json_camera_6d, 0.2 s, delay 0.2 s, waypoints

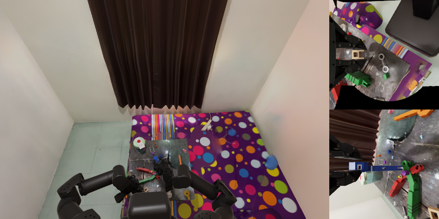R -57 362 1184, -29 -10 95, -93 25 -25, 27. L -155 583 1191, 27 56 79, -56 -57 60, 25. Camera 1335, 2 -65 -76
{"right": {"position": [-0.057, 0.362, 1.184], "rotation": [0.212, 0.963, 0.169, -0.934, 0.250, -0.254], "gripper": 0.027}, "left": {"position": [-0.155, 0.583, 1.191], "rotation": [-0.784, 0.601, -0.159, -0.561, -0.575, 0.596], "gripper": 0.025}}

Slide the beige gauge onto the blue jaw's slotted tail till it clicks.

{"right": {"position": [-0.033, 0.331, 1.191], "rotation": [-0.133, 0.986, -0.102, -0.936, -0.159, -0.315], "gripper": 0.000}, "left": {"position": [-0.157, 0.570, 1.186], "rotation": [-0.592, 0.766, -0.249, -0.668, -0.294, 0.684], "gripper": 0.000}}
